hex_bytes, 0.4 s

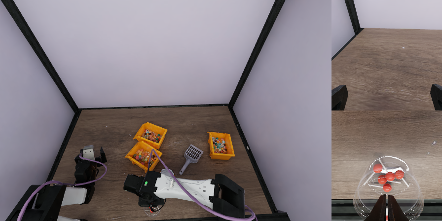R -52 798 162, -4 100 0, 100 4 1, 1. L -383 775 395, -26 23 94, 97 5 25, 87. Camera 873, 1 75 66, 100 -1 0

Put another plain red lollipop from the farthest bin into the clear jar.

7FE80787D8078017FFFFF800800800800800800000
